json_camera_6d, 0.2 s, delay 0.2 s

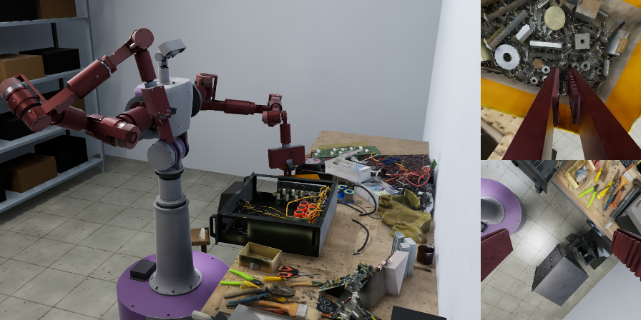R -230 -72 1430, 24 94 24, 35 15 -93, 92. L 215 98 2077, 7 98 19, -92 14 -36, 7. Camera 835, 0 -94 -34
{"right": {"position": [-0.230, -0.072, 1.430], "rotation": [0.906, -0.307, 0.291, 0.347, 0.148, -0.926], "gripper": 0.092}, "left": {"position": [0.215, 0.098, 2.077], "rotation": [0.377, 0.149, -0.914, -0.923, 0.140, -0.358], "gripper": 0.007}}

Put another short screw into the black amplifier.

{"right": {"position": [-0.230, -0.072, 1.430], "rotation": [0.906, -0.307, 0.291, 0.347, 0.148, -0.926], "gripper": 0.091}, "left": {"position": [0.214, 0.091, 2.072], "rotation": [0.377, 0.149, -0.914, -0.923, 0.137, -0.359], "gripper": 0.000}}
